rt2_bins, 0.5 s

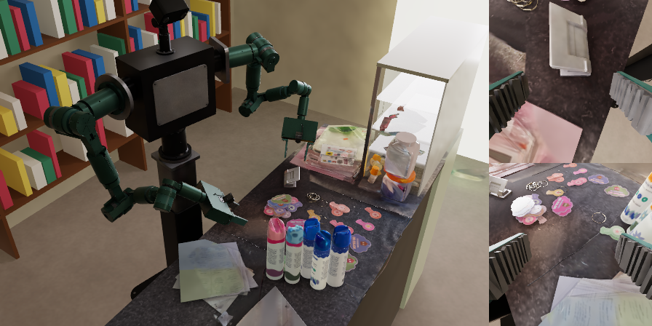R 437 -65 168, 29 71 -64, 92 -40 -2, 79. L 238 454 75, 30 -50 -81, -78 -62 9, 79. Base. Camera 1412 -945 1281, -60 56 -56, 68 73 0

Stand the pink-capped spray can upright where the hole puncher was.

0 130 123 126 127 127 125 1 128 128 128 128 128 128 0 128 128 128
